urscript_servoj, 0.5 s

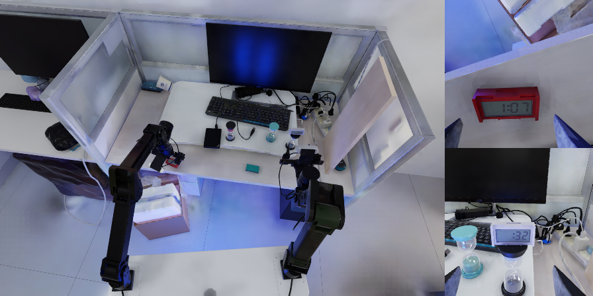R joints -18 100 31 74 -11 1, 442 -405 177, 99 -11 1, -11 -99 2, 81. L joints -15 144 132 -69 1 -167, 500 166 37, 10 -5 -99, 48 88 0, 82. Camera -103 -49 989, 57 -3 -82, -6 -100 0
servoj([-0.3144, 1.7501, 0.5343, 1.2885, -0.1835, 0.0095]) # right
rq_move(20) # right
servoj([-0.2661, 2.5134, 2.3010, -1.1960, 0.0150, -2.9061]) # left
rq_move(18) # left

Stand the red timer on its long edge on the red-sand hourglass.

rq_move(19) # right
servoj([-0.2665, 2.5452, 2.2775, -1.1439, 0.0224, -2.9072]) # left
rq_move(17) # left
